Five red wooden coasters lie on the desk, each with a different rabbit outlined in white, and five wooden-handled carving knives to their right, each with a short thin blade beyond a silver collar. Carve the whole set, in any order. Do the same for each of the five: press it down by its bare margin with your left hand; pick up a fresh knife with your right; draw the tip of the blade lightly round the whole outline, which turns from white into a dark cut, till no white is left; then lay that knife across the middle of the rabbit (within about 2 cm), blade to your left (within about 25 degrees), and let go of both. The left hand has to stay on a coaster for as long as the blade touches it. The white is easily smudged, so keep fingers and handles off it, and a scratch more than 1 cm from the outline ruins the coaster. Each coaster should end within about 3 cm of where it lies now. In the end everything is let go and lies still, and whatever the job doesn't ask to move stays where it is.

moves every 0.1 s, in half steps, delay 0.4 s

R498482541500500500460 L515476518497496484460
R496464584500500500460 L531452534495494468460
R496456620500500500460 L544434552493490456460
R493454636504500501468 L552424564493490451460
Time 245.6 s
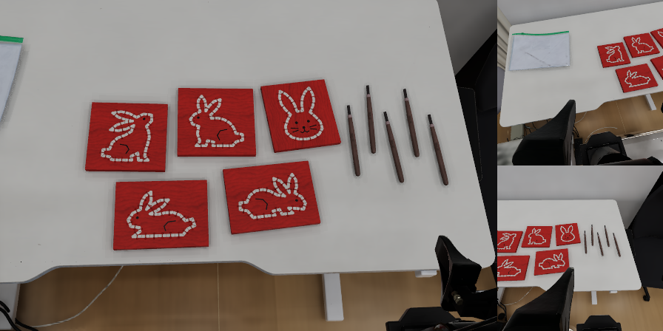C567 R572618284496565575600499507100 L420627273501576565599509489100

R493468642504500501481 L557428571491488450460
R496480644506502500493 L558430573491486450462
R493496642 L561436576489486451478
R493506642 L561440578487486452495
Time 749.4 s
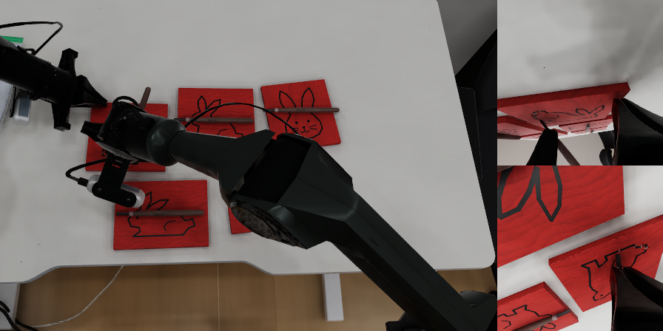C567 R467703341488594533405479523007 L453705361567574506503489599000

R485502493 L499508496
R485502493 L499508496
R485502493 L499510496
R485502493 L499510496
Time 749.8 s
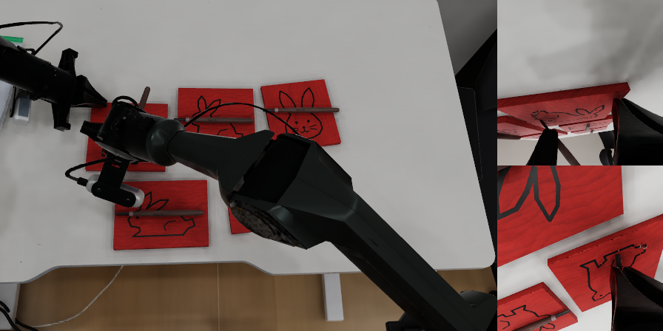C567 R467704341487593533405479523007 L453705361567574506503489599000

R485502493 L499510496
R485502493 L499508496
R484502491 L499510496
R484502491 L499510496
R485502493 L499510496
R485502493 L499510496
R492498494 L499510496
R499494496502498499493 L499510496
R497484497503498501493 L499510496
R497474499 L499510496
R489474493 L499510496
R481476488503496501493 L499510496
R479478488 L499510496
R480480490 L499510496
R482488491 L499510496
R485496495 L499510496
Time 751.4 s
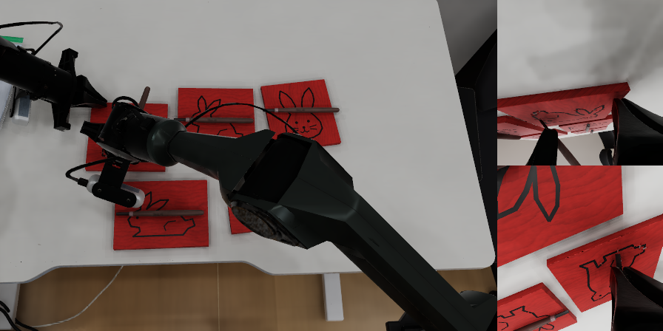C567 R467704341487593533405478522007 L453705361567574506503489599000

R492500494500498500493 L499510496
R496504495 L499510496
R505506496499500498493 L499508496
R512508498499502496493 L499510496
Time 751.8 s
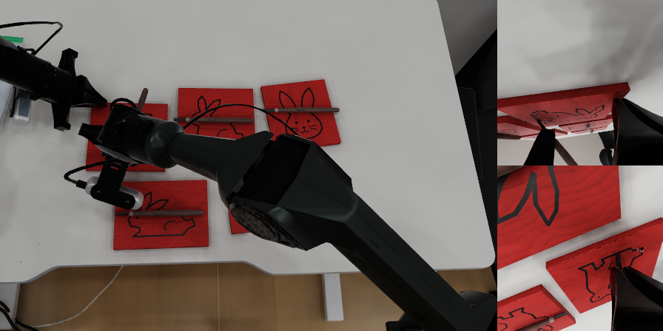C567 R466704340486593533405478521007 L453705361567574506503489599000

R515506501 L499510496
R517506500 L499510496
R519506500498502494493 L499510496
R522506501498502494493 L499508496
R522506501498502494493 L499510496
R520506502498502494493 L499510496
R518504502498502494493 L499510496
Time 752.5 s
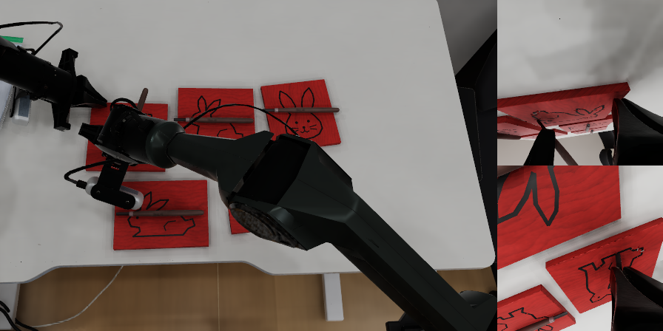C567 R466704340486593533405478521007 L453705361567574506503489599000

R514502504 L499510496
R510480505501502497493 L499510496
R505458507503502501493 L499510496
R493458505503500503493 L499510496
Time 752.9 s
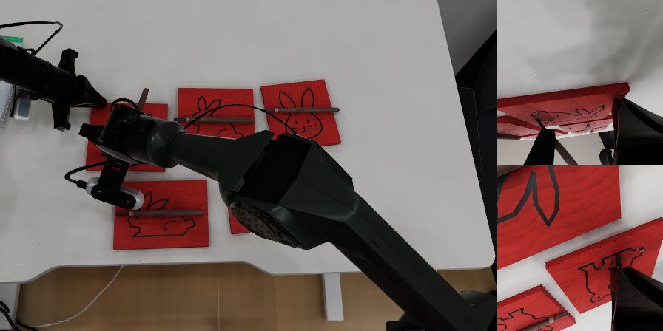C567 R466704340486593533405478521007 L453705361567574506503489599000

R479456505506498504493 L499510496
R454456508508496510493 L499510496
R438456509511496513493 L499510496
R432466507511496513493 L499508496
R440478504508496512493 L499510496
R460480506507498508493 L499510496
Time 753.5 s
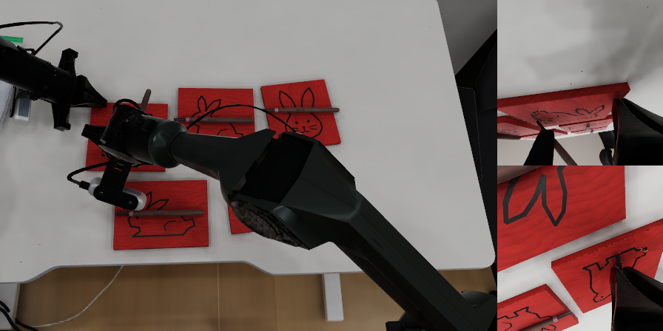C567 R467703340486593533405479522007 L453705361567574506503489599000

R475480507505498507493 L499508496
R482488504 L499510496
R484496503503498503493 L499510496
R489500504503500501493 L499510496
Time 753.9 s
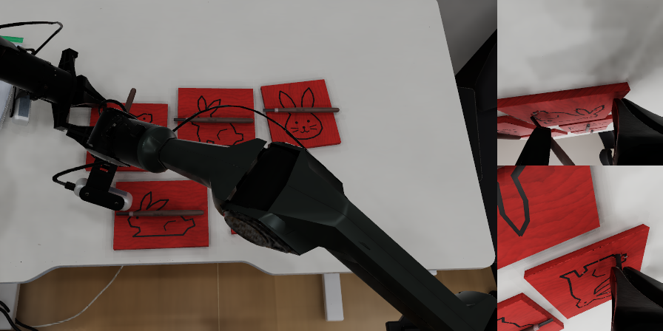C567 R460704340482592535405474519007 L453705361567574506503489599000

R497504503 L499510496
R507504502499502498493 L499508496
R515506501499502496493 L499510496
R518506502 L499510496
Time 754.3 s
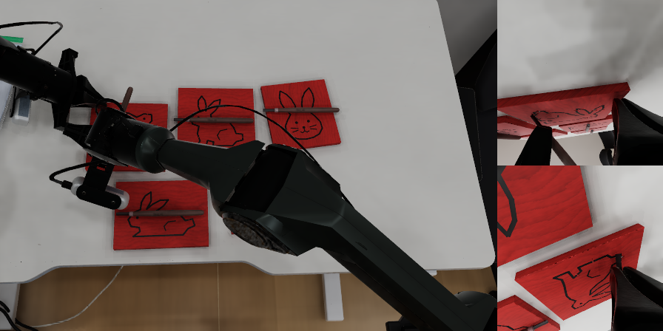C567 R459704341481591536406473519007 L453705361567574506503489599000

R520506502 L499508496
R522506503498502494493 L499510496
R525506504497504492493 L499510496
R523506505497504492493 L499510496
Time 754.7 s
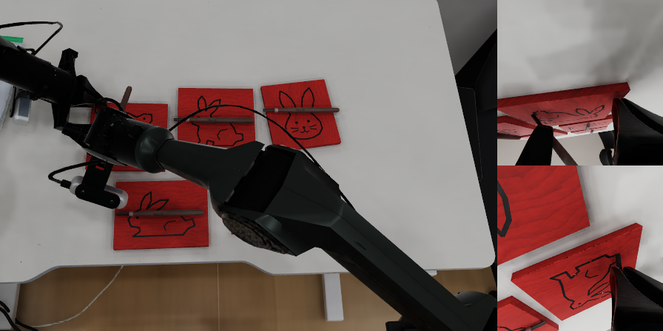C567 R459704341480591536406472519007 L453705361567574506503489599000

R521506505498504494493 L499510496
R519504506500504494493 L499510496
R519502506500504494493 L499510496
R513480506501502496493 L499508496
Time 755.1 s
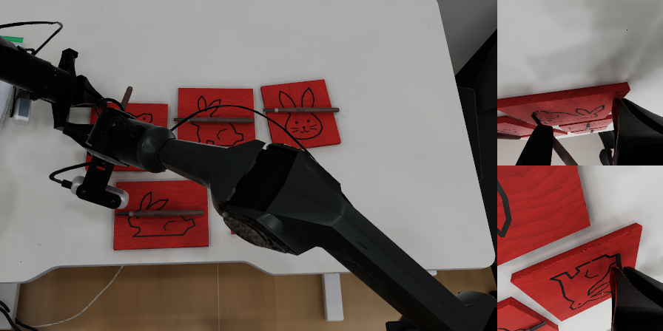C567 R459704341480591536406472519007 L453705361567574506503489599000

R509458507502502499493 L499508496
R499458504503500501493 L499510496
R487458505 L499510496
R475456507506498504493 L499510496
R477456508506500506493 L499510496
R475464509506498506493 L499510496
R473470507506498506493 L499510496
R470474506506498506493 L499510496
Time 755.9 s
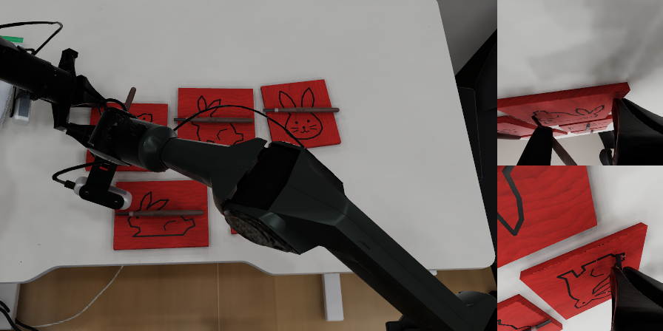C567 R460704340482592535406474520007 L453705361567574506503489599000

R472474506505498507493 L499510496
R478478504504498505493 L499510496
R482480502504498505493 L499510496
R484480502504498505493 L499510496
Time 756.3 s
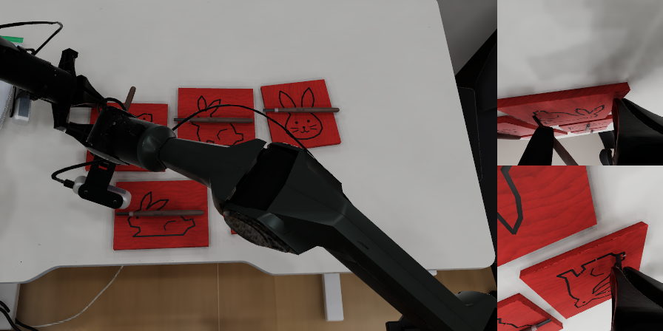C567 R460704341482592535406474520007 L453705361567574506503489599000

R484480502 L499508496
R484480502 L499510496
R484480502 L499510496
R484480502 L499508496
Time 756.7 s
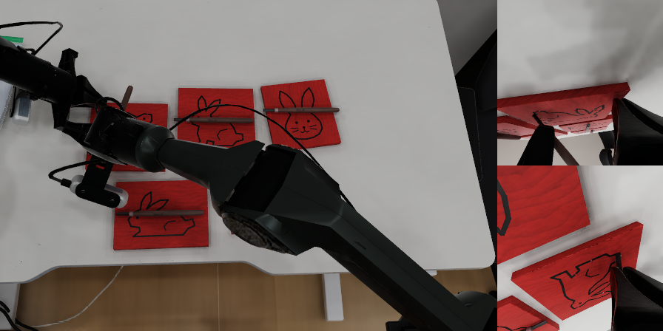C567 R459704341481591536406472519007 L453705361567574506503489599000

R485480501 L499510496
R485482501 L499510496
R491484503 L499510496
R494484506 L499510496
R496486508 L499508496
R496486508 L499510496
R498488507 L499510496
R500490506 L499510496
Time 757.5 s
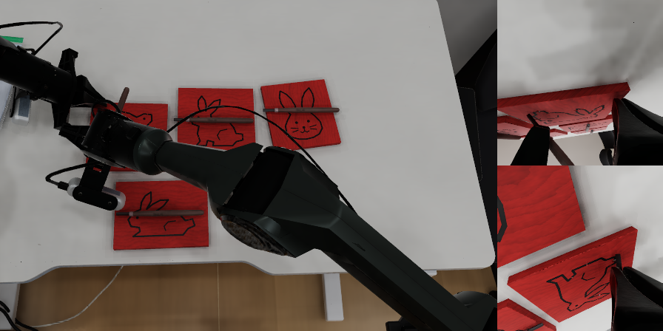C567 R457704340480591536406472518007 L453705361567574506503489599000

R499492504 L499508496
R501494504 L499510496
L499510496
L499510496
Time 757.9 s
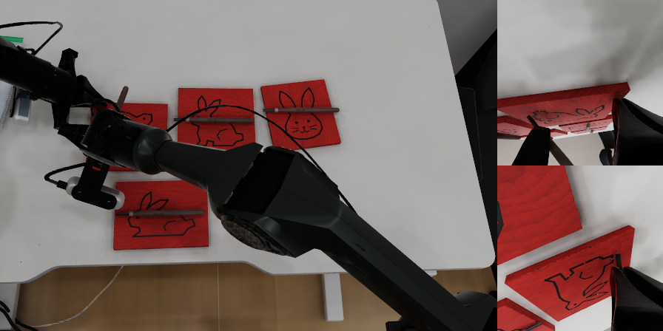C567 R457703341479591536406471518007 L453705361567574506503489599000

L499510496
L499510496
L499508496
R504512501499500496493 L499508496
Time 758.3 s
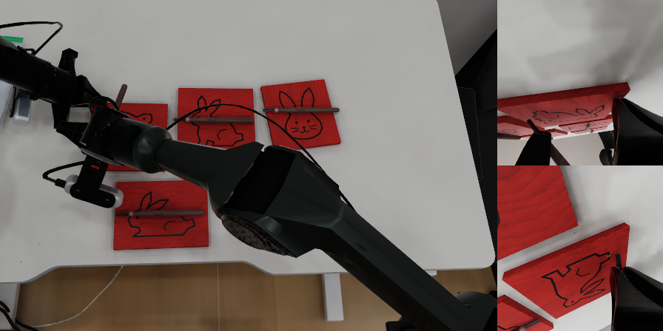C567 R457702341478590537406470518007 L453705361567574506503489599000

R508522504501502496493 L499510496
R510524505 L499510496
R516530503498502494493 L499510496
R519528506496504495493 L499510496
R520522508496506495493 L499510496
R518518509497506497493 L499510496
R515516507 L499510496
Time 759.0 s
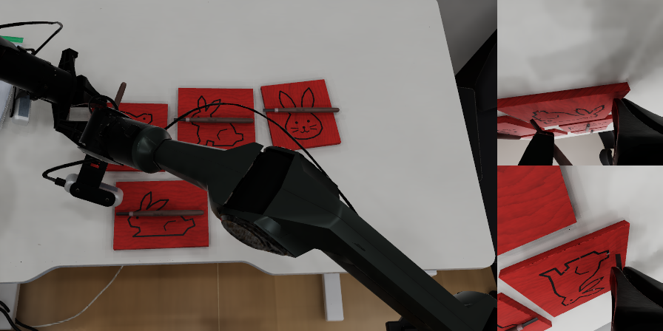C567 R457702342479590538406471517007 L453705361567574506503489599000

R513514506 L499510496
R510514505 L499510496
R510514503 L499510496
R506514500 L499510496
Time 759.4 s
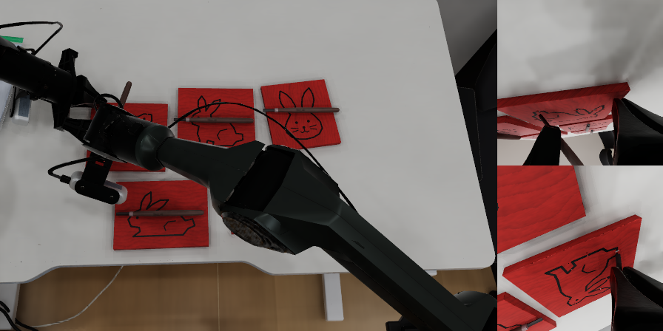C567 R458703343480590538406472519007 L453705361567574506503489599000

R506514498 L499510496
R502514495 L499510496
R497494492498502501493 L499510496
R494474489499500503493 L499510496
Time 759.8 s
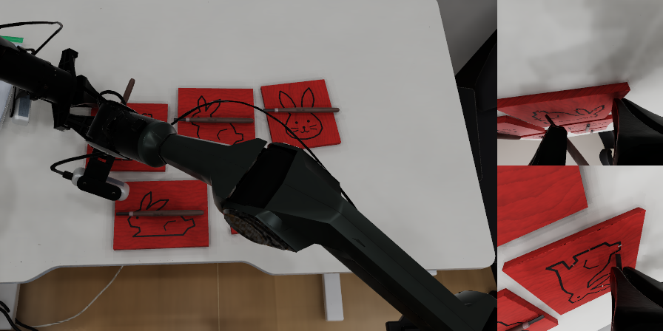C567 R459703345481590538406472520007 L453705361567574506503489599000

R501474502501502502493 L499510496
R504478518501506504493 L499510496
R511492532501508504493 L499510496
R518500545501510504493 L499510496
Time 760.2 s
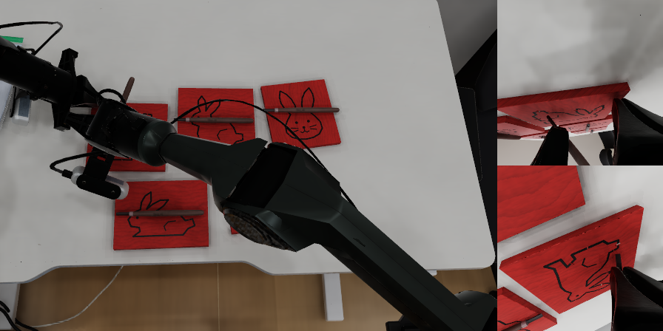C567 R459702345480590539406471520007 L453705361567574506503489599000

R520502557502512506493 L499508496
R523508558502512506493 L499510496
R519524546501510504493 L499510496
R515536537501510502493 L499510496
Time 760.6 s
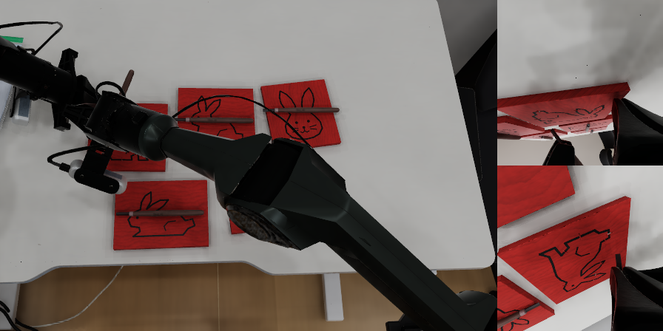C567 R459698348479589540407469521007 L453705361567574506503489599000

R507536521498506501493 L499510496
R506530506 L499508496
R506530498 L499510496
R505532496 L499510496
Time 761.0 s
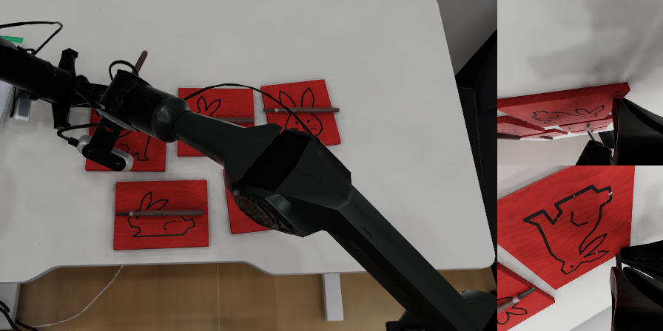C567 R462698357479587544410465526007 L453705361567574506503489599000

R509534495 L499510496
R513534493495502498493 L499510496
R516528492494502496493 L499510496
R523528494494504494493 L499510496
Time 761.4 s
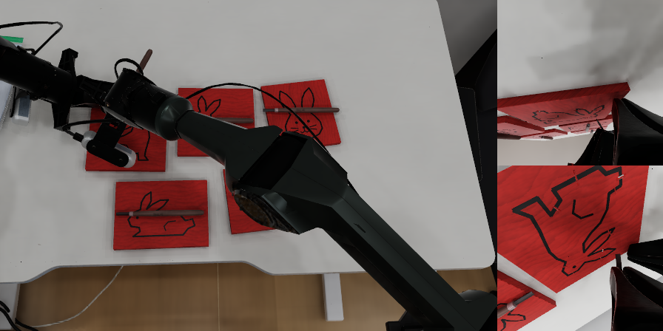C567 R462701360479587544410465527007 L453705361567574506503489599000

R526526495494504494493 L499510496
R526524495494504494493 L499510496
R524520496494504496493 L499510496
R524516496494504496493 L499510496
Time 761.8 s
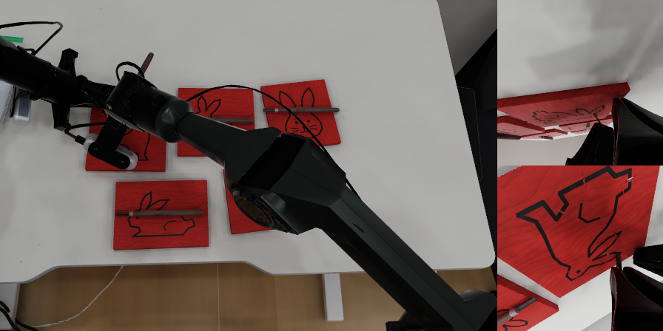C567 R463703359480588544410466527007 L453705361567574506503489599000

R520516497494504496493 L499510496
R516516497497502497493 L499510496
R511514496 L499510496
R509514497 L499510496
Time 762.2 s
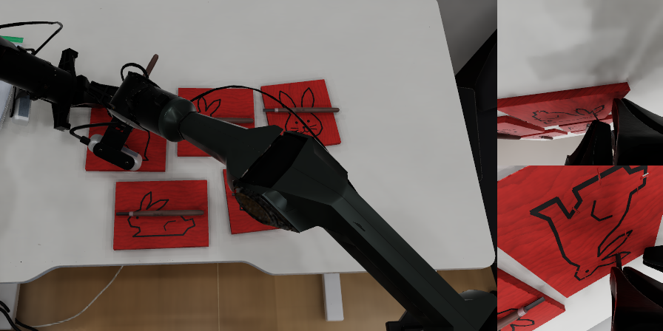C567 R465704359482588543410467529007 L453705361567574506503489599000

R506490498497502499493 L499510496
R502468499501502502493 L499510496
R495468504 L499510496
R489476510502502506493 L499510496
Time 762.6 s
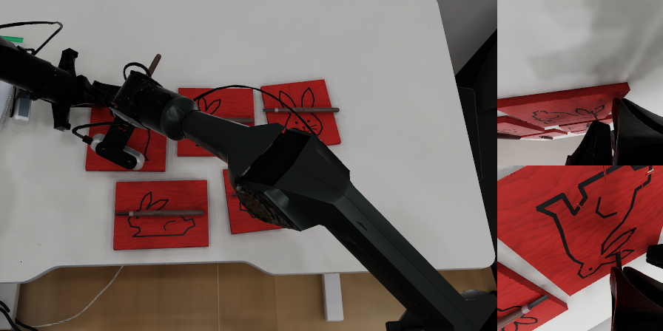C567 R466704360482589543410468529007 L453705361567574506503489599000

R488490508 L499510496
R493506505 L499510496
R496518501498502501493 L499510496
R499532498 L499510496
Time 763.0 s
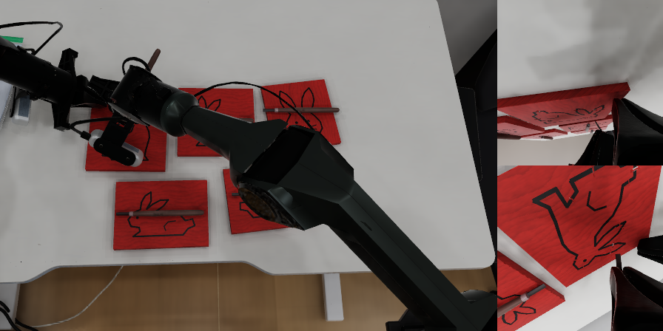C567 R466700360481588544410467529007 L453705361567574506503489599000

R502534495 L499510496
R504530492 L499510496
R504526492 L499510496
R504520494 L499510496
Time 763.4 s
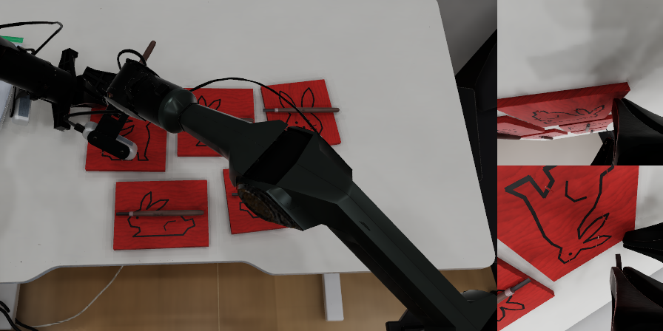C567 R463698362479586546411463528007 L453705361567574506503489599000

R502518495 L499510496
R502516495 L498510494
R502516495 L499510496
R504516492 L499510496
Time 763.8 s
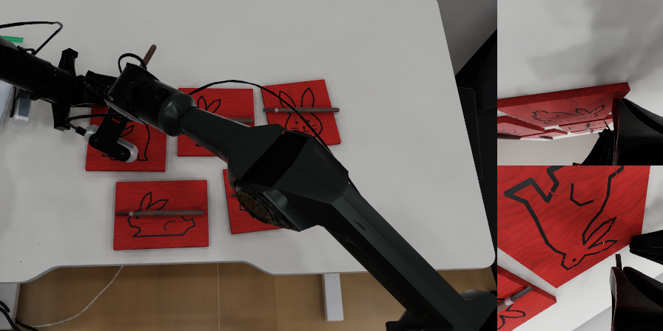C567 R464700362480587545411464529007 L453705361567574506503489599000

R504516492 L499510496
R504514494 L499510496
R504510494 L499510496
R501504497 L499508496
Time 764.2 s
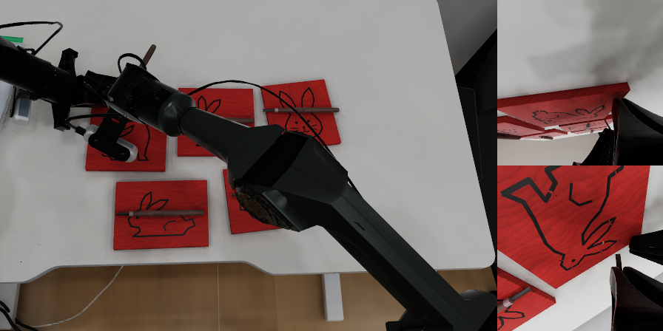C567 R463700362479587546411464529007 L453705361567574506503489599000

L499508496
L499510496
L498510494
L499510496
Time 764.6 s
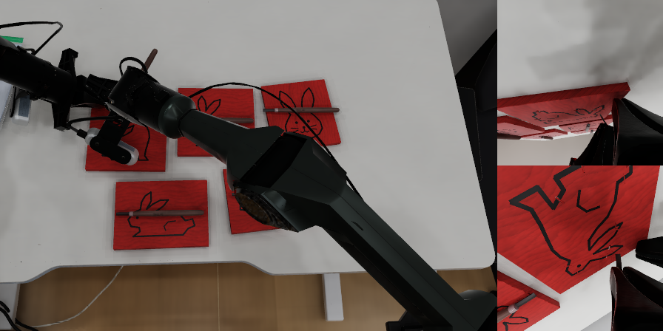C567 R464702362480587544411465530007 L453705361567574506503489599000

R503498490500498500493 L499510496
R505498483499496498493 L499510496
R505496483 L499510496
R498490494 L499510496
R494492500 L499510496
R491496503 L499510496
R491502503503500501493 L499510496
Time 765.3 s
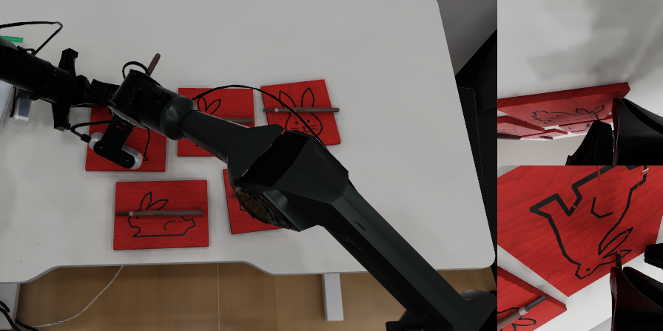C567 R466704360482589542410467530007 L453705361567574506503489599000

R492502503 L499510496
R494508500 L499510496
R496512499 L499510496
R497512499 L499510496
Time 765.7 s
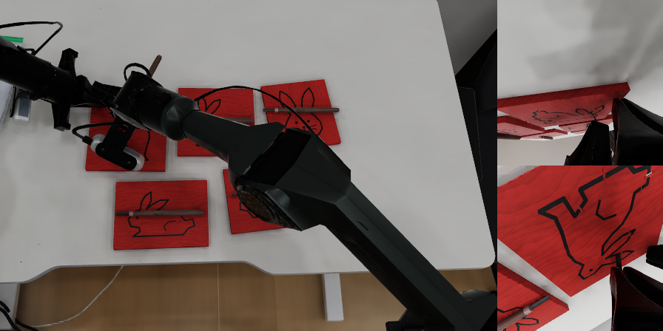C567 R466704359482589542410467530007 L453705361567574506503489599000

R499510496 L499508496
R501510496 L499508496
R501510496 L499510496
R501510496 L499510496
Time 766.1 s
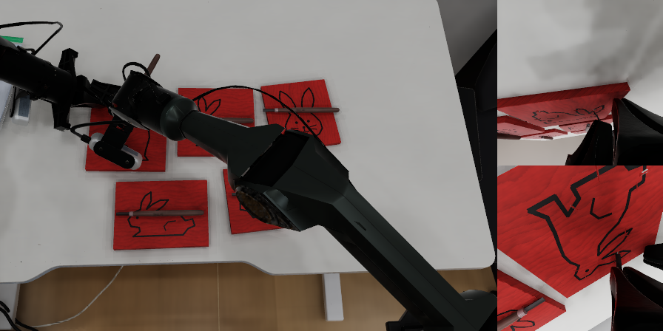C567 R465704360481588543411466529007 L453705361567574506503489599000

R501510496 L499510496
R501510496 L499510496
R501510496 L499510496
R501510496 L499510496
R501508496 L499510496
R501508496 L499510496
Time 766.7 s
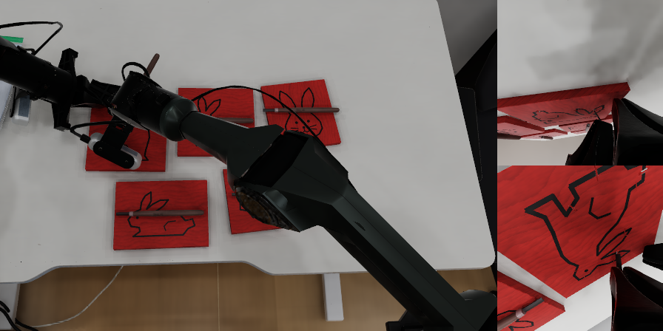C567 R465704360481588544411466529007 L453705361567574506503489599000

R501508496 L499510496
R501508496 L499510496
R501508497 L499510496
R501506496 L499510496
R501506497 L499510496
R501506497 L499508496
R501506497 L499510496
R501506497 L499510496
R501506497 L499508496
R499506498 L499510496
R499504498 L498510494
R501506497 L499510496
R501506497 L499510496
R501506497 L499510496
R502508495 L499510496
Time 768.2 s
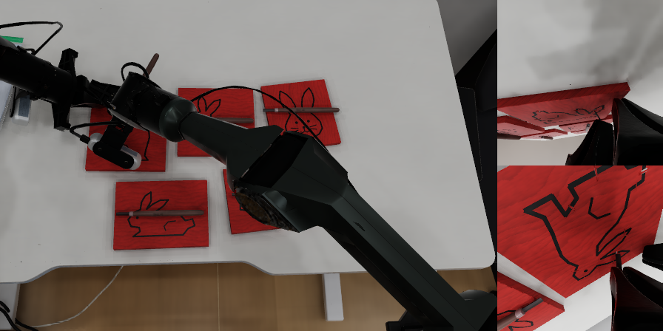C567 R465704360481588544411466529007 L453705361567574506503489599000

R504510492497498499493 L499510496
R503510490 L499510496
R503510490 L499508496
R504510492 L499510496
R506510492 L498510494
R503502497 L499510496
R501492502500500500493 L499510496
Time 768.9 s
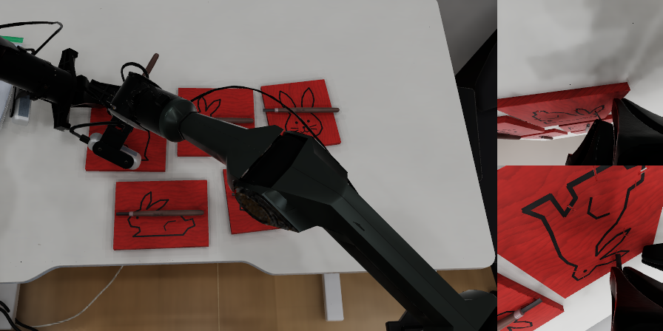C567 R465704360480588544411465529007 L453705361567574506503489599000

R501476502 L498510494
R503462501 L499510496
R497462486497498499493 L499510496
R490462472497494499493 L499510496
R481462458497492499493 L499510496
R473462448499488496493 L499510496
